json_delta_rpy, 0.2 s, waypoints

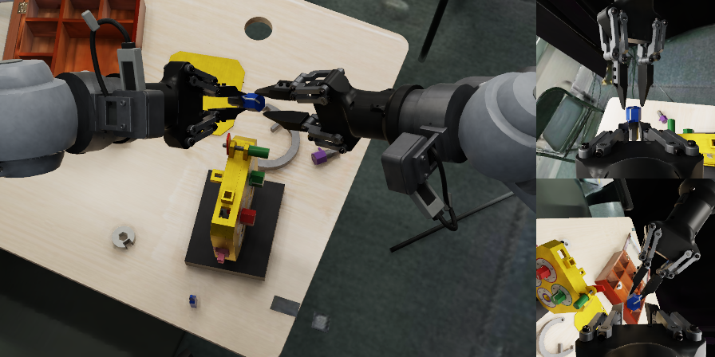R 470 192 300, 4 86 -51, 31 48 82, 31. L 468 223 283, 63 -41 -66, -78 -32 -54, 14. Camera 108 33 1015, 35 15 -92, 40 -92 0

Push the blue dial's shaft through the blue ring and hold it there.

{"right": {"position": {"x": -0.7, "y": 9.0, "z": -6.4}, "rotation": {"roll": 0.0, "pitch": 0.0, "yaw": 0.1}, "grip": 0.30}, "left": {"position": {"x": 0.1, "y": 0.2, "z": -0.2}, "rotation": {"roll": 0.0, "pitch": 0.0, "yaw": 0.1}, "grip": 0.00}}
